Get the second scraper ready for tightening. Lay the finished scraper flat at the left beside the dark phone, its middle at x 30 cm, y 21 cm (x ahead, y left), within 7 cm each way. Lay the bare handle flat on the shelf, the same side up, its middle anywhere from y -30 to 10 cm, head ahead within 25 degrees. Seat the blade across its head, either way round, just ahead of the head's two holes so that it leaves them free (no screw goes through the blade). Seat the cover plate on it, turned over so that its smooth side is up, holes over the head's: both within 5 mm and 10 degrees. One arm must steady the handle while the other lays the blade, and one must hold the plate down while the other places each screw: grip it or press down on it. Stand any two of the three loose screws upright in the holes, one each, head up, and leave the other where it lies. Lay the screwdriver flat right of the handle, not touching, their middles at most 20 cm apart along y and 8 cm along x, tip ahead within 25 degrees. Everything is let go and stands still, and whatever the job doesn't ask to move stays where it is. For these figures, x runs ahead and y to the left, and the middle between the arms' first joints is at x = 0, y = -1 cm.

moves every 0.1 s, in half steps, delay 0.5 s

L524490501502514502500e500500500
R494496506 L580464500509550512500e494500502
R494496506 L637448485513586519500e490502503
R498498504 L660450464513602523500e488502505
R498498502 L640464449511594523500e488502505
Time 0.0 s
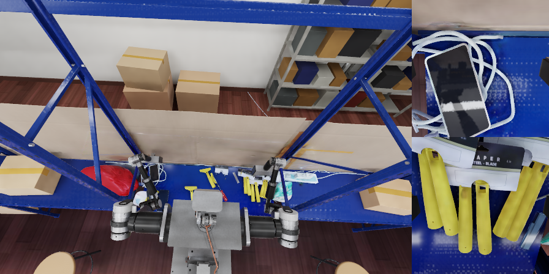C557 R611830366502600500600498495082e613818305 L405827398504595531600498495082e421818314

L586482460509560518500e490502503
L527492485504522508500e494502502
L500498498
L496498502
L494498502
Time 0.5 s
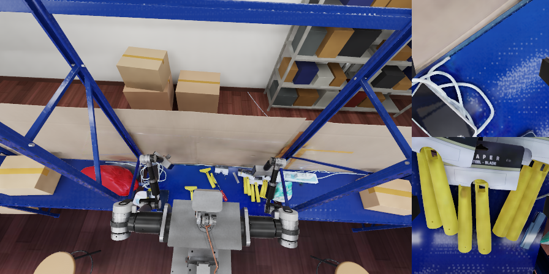C557 R611830367502600500600498495082e613818305 L440817391515593533568514428082e420818314

L494498502
L494498502
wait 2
L508500498500506502500e500500500
L532502490502522506500e498500502
L559504479505542512500e494500504
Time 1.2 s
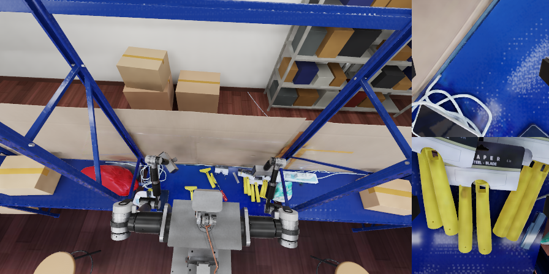C557 R611830367502600501600498495082e613818305 L444816389516593533560518422082e419818315

L580510464505562516500e490500508
L596518449503578520500e489500511
L599530433503588526500e487498513
L594540417503596528500e483500513
L581552402499600528500e481498513
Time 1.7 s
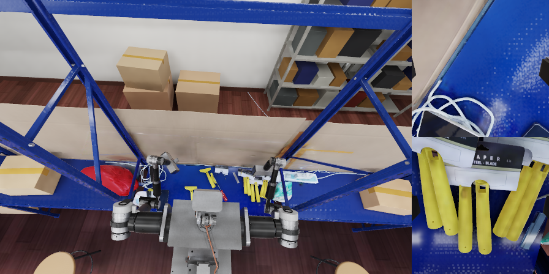C557 R611830367502600501600498495082e613818305 L451816386517593532544522413082e418818315

L563560395497598528500e479498513
L543566392495594526500e479498513
L525566395491586524500e479498513
L507560408491574524500e483496515
L494552424491562520500e485496513
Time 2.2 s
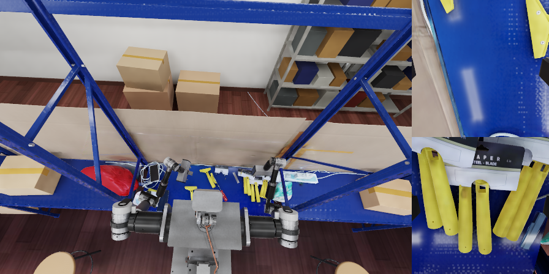C557 R611830367502600501600498495082e613818305 L479827363517597516448523418082e414818318

L491540442493546514500e486498509
L492522468496524508500e492498504
L495508490498508504500e498500502
hold
hold
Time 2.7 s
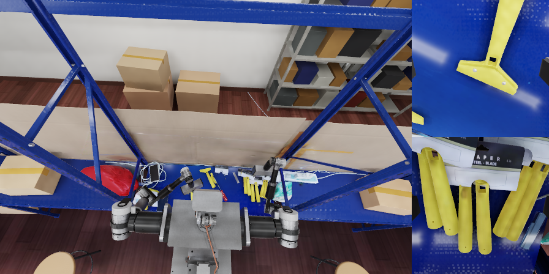C557 R611830367502600501600498495082e613818305 L483843337502600501404503474082e410818321

hold
hold
L500522502e488504493
L496572506e463512478
L486608505500502500500e444516467
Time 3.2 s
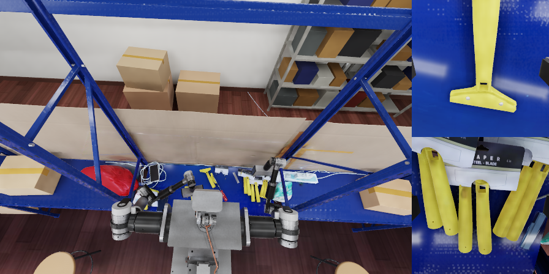C557 R611830367502600501600498495082e613818305 L482845335500600500402500481082e407818321

L482590499e452512470
L488538499e479506487
L496506500
hold
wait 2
L500500500500500500494
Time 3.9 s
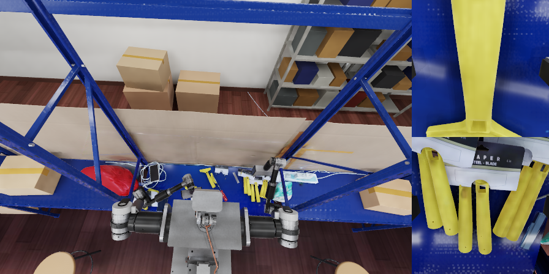C557 R611830367502600501600498495082e613818305 L479863336500600500402500482082e399820317

L500500500500500500494
L500500498500500500488
L500500498500500500488
L500500500500500500488
L500500500500500500488
L500500500500500500488
L500500500500500500488
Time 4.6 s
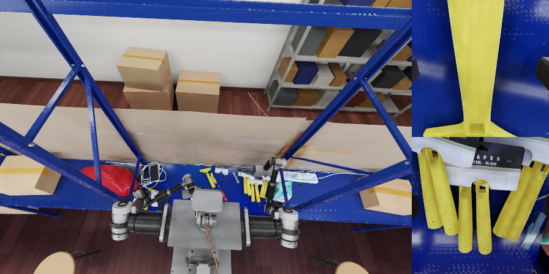C557 R611830367502600501600498495082e613818305 L480863336500600500402500482068e399820317

L500500500500500500488
L500500500500500500488
L500500500500500500488
L500500500500500500488
L500500500500500500488
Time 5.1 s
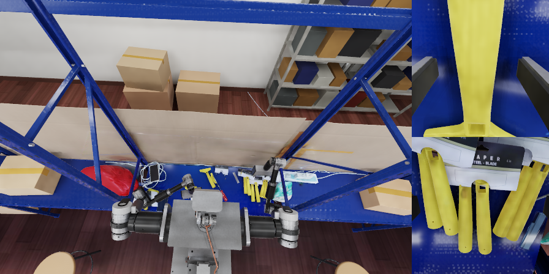C557 R611830367502600501600498495082e613818305 L480863336500600500402500482047e399820317

L500500500500500500488
L500500500500500500488
L500500500500500500494
L500500500500500500494
L500488500500500500494
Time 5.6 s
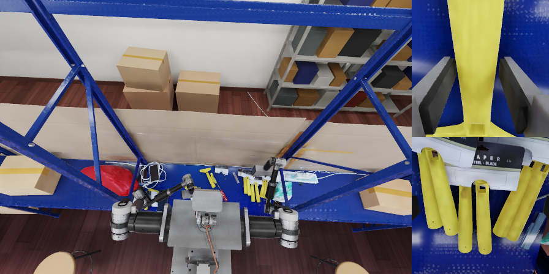C557 R611830367502600501600498495082e613818305 L480863336500600500402500482024e399820317

L500476500500500500504
L502476502
L502476502
L502474502
L502476502
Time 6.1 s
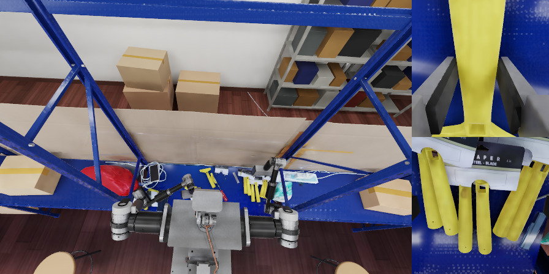C557 R611830367502600501600498495082e613818305 L479862336499600500402499482024e400820317

L502488502
Le502504492
Le501504490
hold
hold
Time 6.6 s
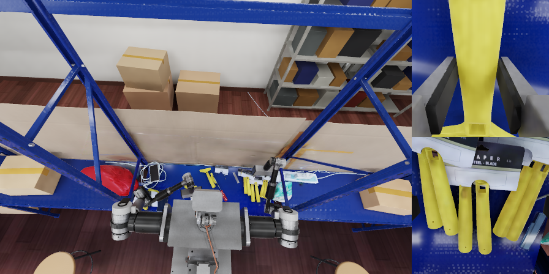C557 R611830367502600501600498495082e613818305 L480856336499600500402499482024e401819319

hold
L500498504500502498500e500502494
L501496514500502496500e501508482
L497494524502500494500e506514466
L488494533504500494500e510518451
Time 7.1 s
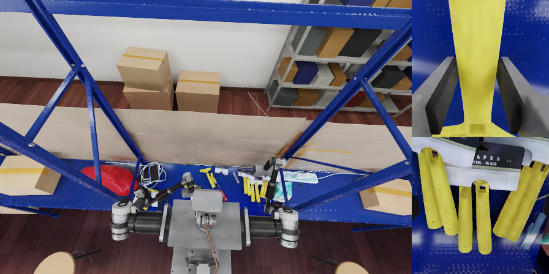C557 R611830367502600501600498495082e613818305 L480855336500600500402500482024e403820317

L476498539502500496500e511520441
L462502540502500496500e515518435
L446508537e513516431
L431516530498496502500e513514433
L427522518496496506500e513510439
L430522510494496506500e511506449
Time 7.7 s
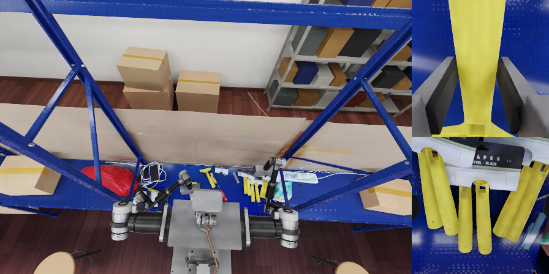C557 R611830367502600501600498495082e613818305 L476854346505600503401505484024e405823307

L442520503494496504500e508504460
L466512500e505502476
L488504499e501500490
hold
hold
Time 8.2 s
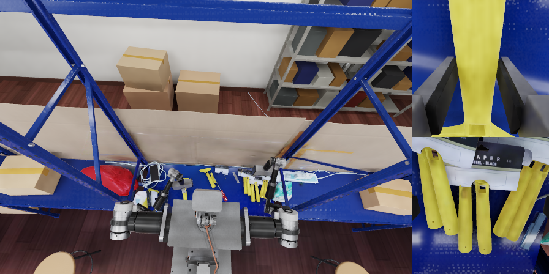C557 R611830367502600501600498495082e613818305 L459858352501600502401502483024e407826294

hold
hold
L498510500e498500496
L496526498500500502500e493502490
L496528496e493502488
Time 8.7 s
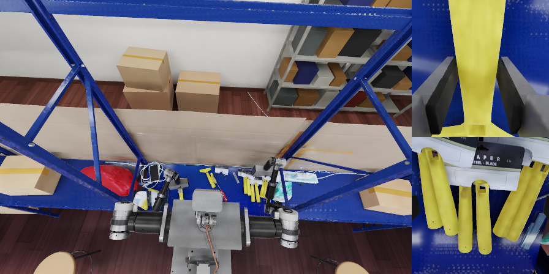C557 R611830367502600501600498495082e613818305 L455859352500600500402500482024e408826289

L496514498e498500494
hold
hold
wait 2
L500500498500500500519
L500500500500500500519
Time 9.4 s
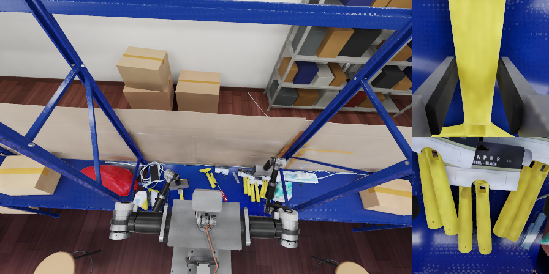C557 R611830367502600501600498495082e613818305 L455863352500600500402500482024e407827287

hold
hold
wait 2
L500488500
L502476500
L502472502
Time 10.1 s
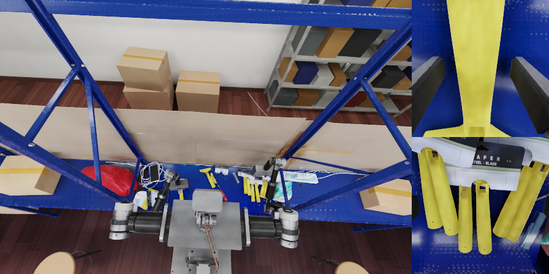C557 R611830367502600501600498495082e613818305 L455863352500600500402500482043e407827287

L502482502
L502482504
L500474502
L502472504
L502484502
L500494502
hold
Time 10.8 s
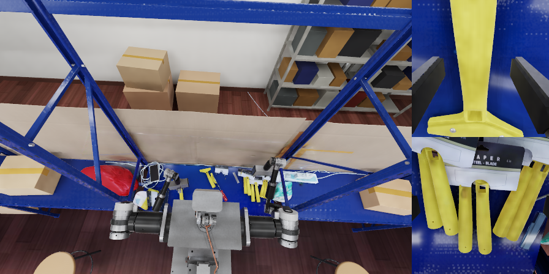C557 R611830367502600501600498495082e613818305 L454857351500600500402499482043e408826290

hold
hold
hold
R472518491498494498500e481508487
R394558469494478496500e432524457
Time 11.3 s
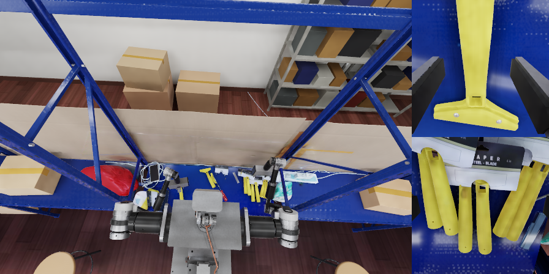C557 R611830367502600501600498495082e609819302 L454854352500600500402500482043e409826292

R306592436490458497500e376536418
R247590405492448500500e342528390
R230558390496446506500e338510380
R266520398501454510500e362492395
R348498430503472510500e412488430
R440494471502490504500e467494472
R490498495
hold
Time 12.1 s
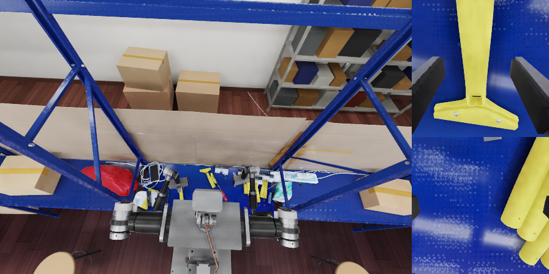C557 R560848349504600497595497532082e586824287 L454854352500600500402500482043e409826292

hold
hold
R500532502e507504486
R502592500e522508457
R504604492e526508451
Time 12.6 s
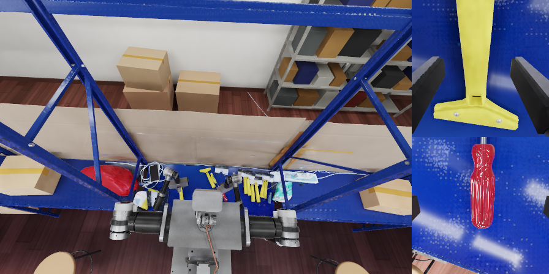C557 R541847340500600499590500544082e571823273 L454854352500600500402500482043e409826292

R505552488e511504475
R502510494
hold
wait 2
R500500500498500500494
R500500500498500500494
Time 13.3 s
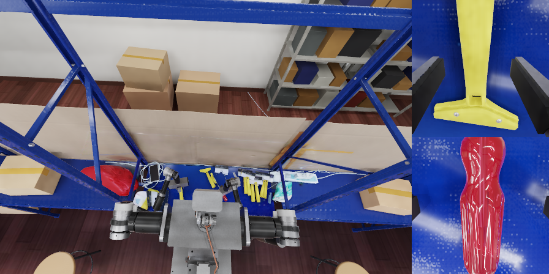C557 R542863340501600499590500544082e574824267 L454854352500600500402500482043e409826292

R500500500500500500488
R500500500500500500488
R500500500500500500488
R500500500500500500488
R500500500500500500488
R500500500500500500488
R500500500500500500488
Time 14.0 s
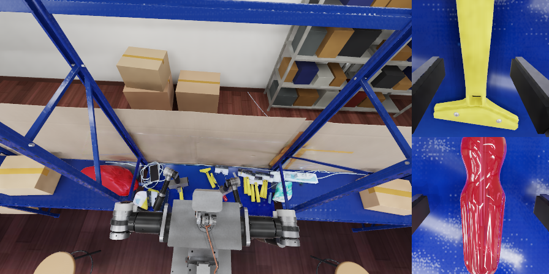C557 R542863340501600499590500543063e574824267 L454854352500600500402500482043e409826292

R500500500500500500488
R500500500500500500488
R500500500500500500488
R500500500500500500488
R500500500500500500488
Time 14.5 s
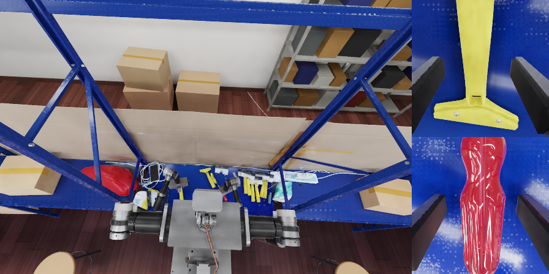C557 R542863340501600499590500543041e574824267 L454854352500600500402500482043e409826292

R500500500500500500494
R500500500500500500494
R500488500500500500494
R500476502500500500504
R498472504
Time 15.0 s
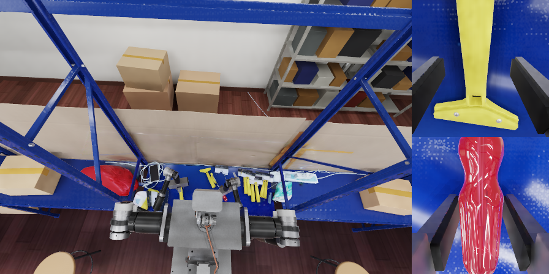C557 R542863340501600499590500543026e574824267 L454854352500600500402500482043e409826292

R500482502e519504521
R500482502e523506525
R504476504
R500474504
R498484502
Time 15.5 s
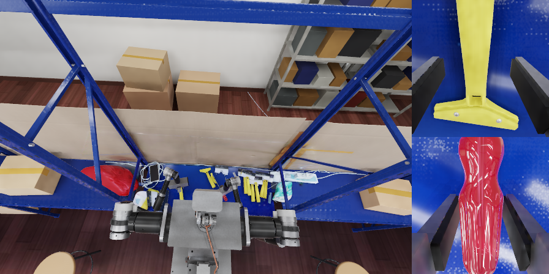C557 R542860340501600498590500544026e574824269 L454854352500600500402500482043e409826292

R498496502e513502511
Re514504509
hold
hold
hold
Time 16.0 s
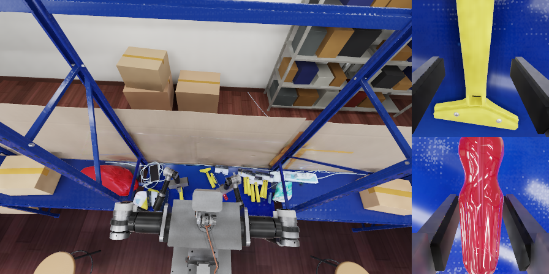C557 R542854340501600499590500543026e576824273 L454854352500600500402500482043e409826292

R498502498500504500500e502500496
R494506492500514500500e497500490
R489512487500526500500e495500482
R483516483500536500500e491498476
R481516481500540500500e489498473
R481516481500540500500e489498473
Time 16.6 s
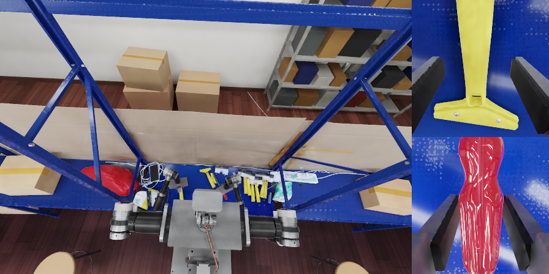C557 R542854341500600499591500542026e577824273 L454854352500600500402500482043e409826292

R481516481500536500500e491498476
R485514485500528500500e493498480
R492508490500516500500e495498488
R496502494e498500496
hold
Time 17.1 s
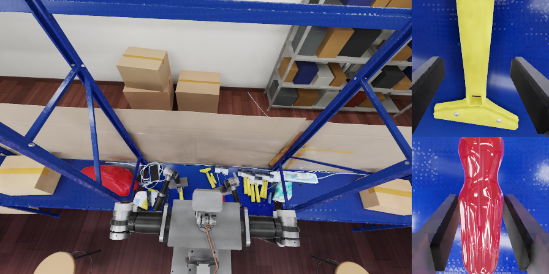C557 R538858337501600499600499509026e575824269 L454854352500600500402500482043e409826292

hold
hold
hold
R502508500e502500498
R504522500e506502492
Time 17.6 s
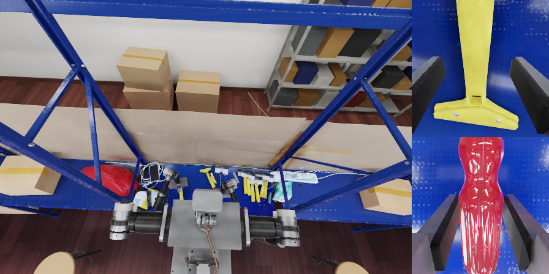C557 R535860334501600499600499495026e574824265 L454854352500600500402500482043e409826292

R504526498498502500500e508502492
R502512498e504500496
hold
hold
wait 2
R500502500500500500516
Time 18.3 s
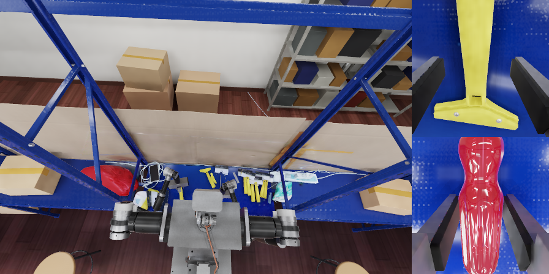C557 R536863334501600499600499494026e575824264 L454854352500600500402500482043e409826292

R500502500500500500516
hold
hold
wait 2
R500488500
R500476500
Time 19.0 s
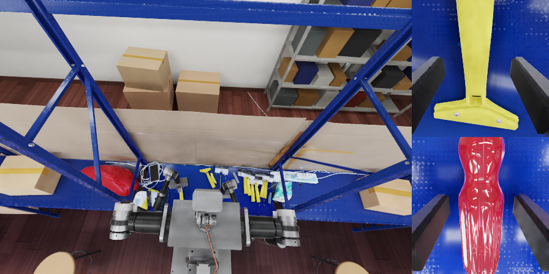C557 R536864334501600499600499494042e574824264 L454854352500600500402500482043e409826292

R498472502
R498472504e513504525
R498472504e518506531
R502472506
R500472504
R498474502
R500486502e511502515
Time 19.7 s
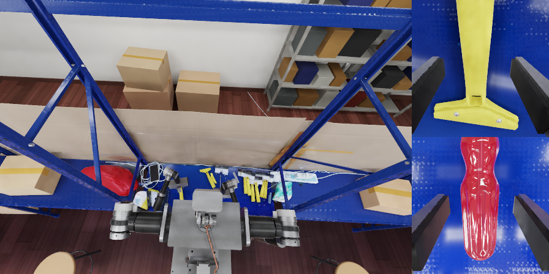C557 R536858334501600498600499494042e574824267 L454854352500600500402500482043e409826292

R500496502e515504511
hold
hold
hold
R506504508502496500500e506502504
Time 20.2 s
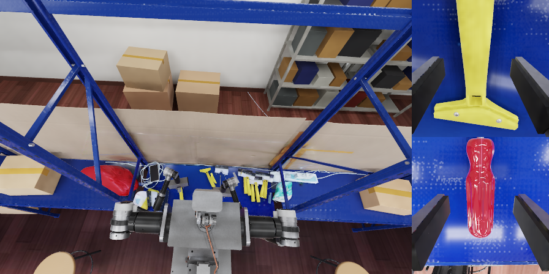C557 R535852335501600499600499494042e575824272 L454854352500600500402500482043e409826292

R529512529500488498500e519504517
R557520555498480496500e534504538
R578522578498474498500e547502554
R597518591498470498500e555500561
R605512599500470500500e559496565
R603504595502470502500e559492563
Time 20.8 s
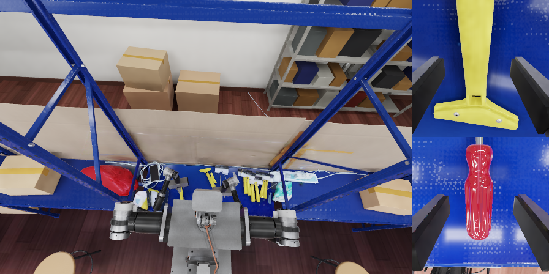C557 R538853337501600499600499499042e579825276 L454854352500600500402500482043e409826292

R594496583502474502500e553490555
R575492566502482502500e540490546
R546494540500490502500e525492529
R519498515e509496512
R504500504
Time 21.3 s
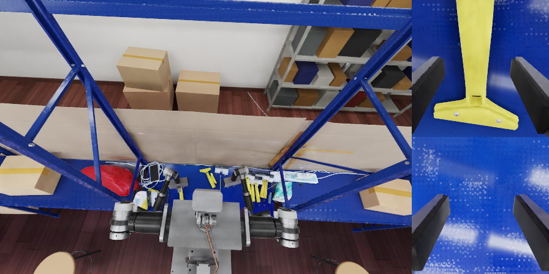C557 R563857361501600498596499529042e591824289 L454854352500600500402500482043e409826292

hold
hold
hold
L512500503500498498500e506500506
L545500516500496496500e517496525
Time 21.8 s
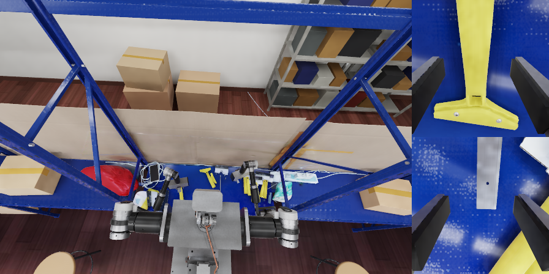C557 R573856370500600499593501537042e598823296 L454854352500600500402500482043e410826293

L584496528500496494500e533490552
L616490534498496492500e546480574
L636486537498494492500e555470589
L644482539498494494500e559460597
L642478533498492498500e563450599
L630478529500488502500e563442595
L609480526500486506500e559438587
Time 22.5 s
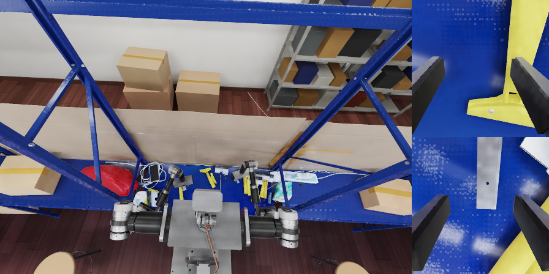C557 R573856370500600499593501537042e598823296 L471854357504600499403504478043e416823302

L587484524502486508500e554438575
L567486523504486508500e545444560
L543490520502488508500e534454542
L523494513502494506500e521472525
L508496506e508490510
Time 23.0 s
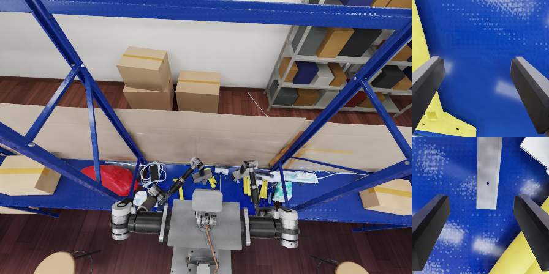C557 R573856370500600499593501537042e598823296 L509849365505600497406503465043e432810326

hold
hold
hold
hold
L507532490e501510486
